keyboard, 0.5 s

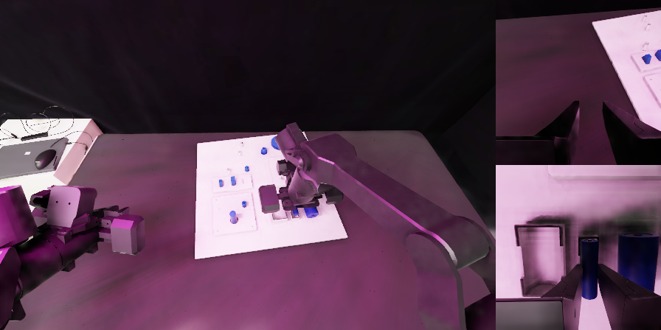R 108 506 248, -1 99 12, 99 0 14, 11. L -268 387 181, 10 64 76, 99 0 -14, 20. Camera 548, -2 80 60, 100 3 0

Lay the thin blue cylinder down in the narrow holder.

R> f6 s1 x11
